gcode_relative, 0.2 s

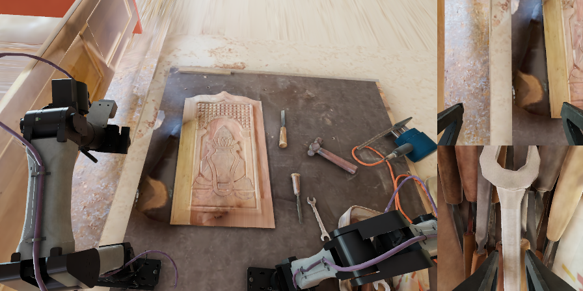R 88 -517 77, 2 -2 -100, -20 -98 2, 24. L 276 274 307, 47 0 -88, 0 -100 0, 90. Camera -90 -30 874, 55 2 -83, 7 -100 3

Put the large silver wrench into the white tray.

T1 G91 G1 X-1.2 Y-0.7 Z-5.5 A0.0 B0.0 C0.0 S0.0
